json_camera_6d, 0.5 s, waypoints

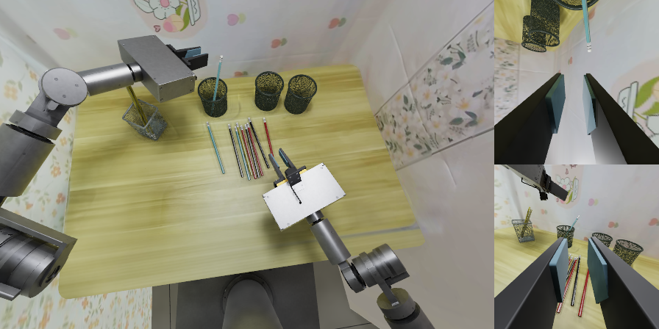R 72 -16 515, -45 -81 38, 88 -47 3, 19. L -114 -256 517, 70 -46 54, -66 -70 26, 19. Camera 640, 3 -30 -95
{"right": {"position": [0.072, -0.016, 0.515], "rotation": [-0.154, -0.347, -0.925, 0.882, -0.470, 0.030], "gripper": 0.019}, "left": {"position": [-0.114, -0.256, 0.517], "rotation": [-0.258, 0.542, 0.800, -0.663, -0.702, 0.262], "gripper": 0.019}}

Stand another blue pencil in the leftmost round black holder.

{"right": {"position": [0.081, -0.011, 0.519], "rotation": [-0.148, -0.353, -0.924, 0.889, -0.457, 0.032], "gripper": 0.019}, "left": {"position": [-0.073, -0.211, 0.540], "rotation": [-0.596, 0.283, 0.751, -0.415, -0.910, 0.014], "gripper": 0.019}}
